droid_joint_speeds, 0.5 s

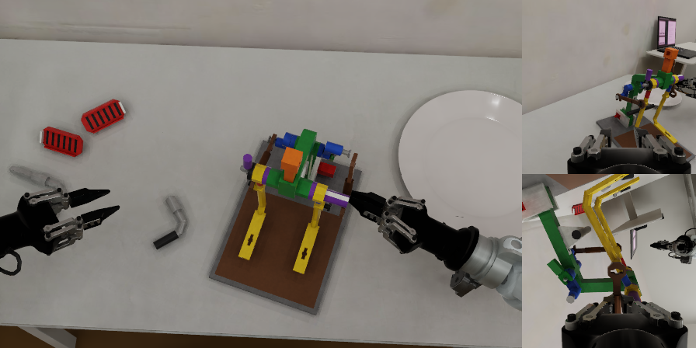R joints -4 39 -84 65 -66 -41 69, 492 -111 207, 33 93 17, -91 26 31, 12. L joints 28 -2 36 -102 -71 -9 32, 441 252 241, 54 -76 -37, -77 -62 16, 34. Camera 113 -1 1092, 42 3 -91, 8 -100 0

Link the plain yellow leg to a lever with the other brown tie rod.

[-0.13, 0.01, 0.20, -0.04, -0.06, 0.02, 0.03, 1.00, 0.00, 0.00, 0.00, 0.00, 0.00, 0.00, 0.00, 0.61]
